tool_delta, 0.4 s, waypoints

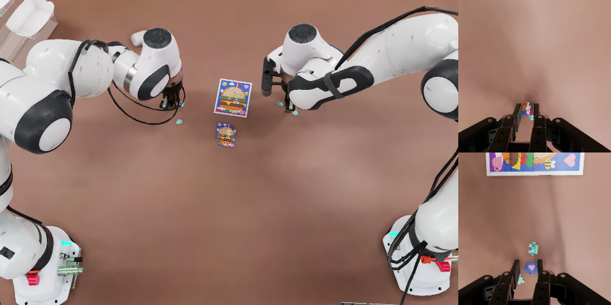R 193 1288 635, 0 100 -7, 10 7 99, 29. L -171 1277 639, 0 100 0, 33 0 94, 17. Camera 1302, 0 94 34, 100 0 0

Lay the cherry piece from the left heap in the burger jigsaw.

R500502502499500500501 L500500500500500500499
